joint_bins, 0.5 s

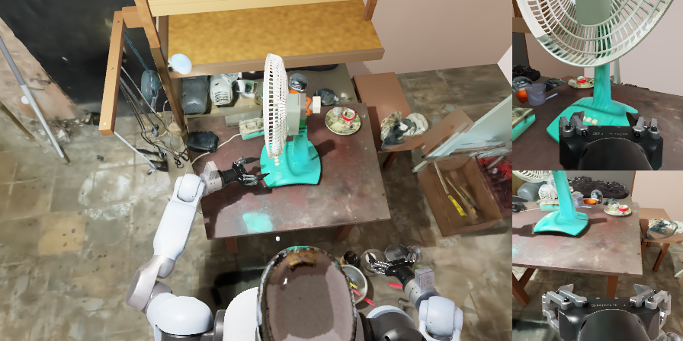R joints -113 76 72 135 18 -33 -38, 295 -339 126, 78 19 -60, 25 -97 1, 103. L joints 35 -61 -8 -76 -23 12 51, 608 55 121, 45 -85 -27, -88 -48 3, 74. Camera -49 58 1258, 49 2 -87, 2 -100 -1

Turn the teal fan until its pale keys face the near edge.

128 128 128 128 128 128 128 255 94 107 142 179 134 101 149 178
